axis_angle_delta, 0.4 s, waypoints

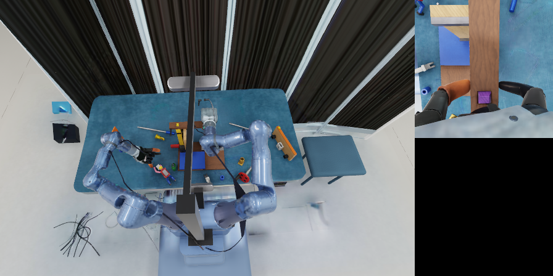R 458 -30 284, 3 28 -96, 100 0 3, 36, tips 2 99 115, -9 129 136, -13 79 74, -29 85 66, -47 88 59. L 375 230 136, 21 -98 -7, 13 10 -99, 49, tips 0 95 121, 14 140 136, 23 76 91, 36 82 76, 55 87 71. Camera -157 -29 1265, 47 -2 -88, -5 -100 -1

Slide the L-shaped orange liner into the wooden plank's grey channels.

right position: -0.1 -0.5 1.3; rotation: -0.57 0.82 0.11 0.2; gripper: 5.6; thumb: -0.1 -0.3 0.4; index: 0.0 0.7 0.1; ring: 0.0 0.0 0.0
left position: 0.1 5.7 -1.5; rotation: 0.58 -0.63 0.51 11.6; gripper: 3.7; thumb: -0.1 0.2 -0.3; index: 0.0 -0.6 -0.1
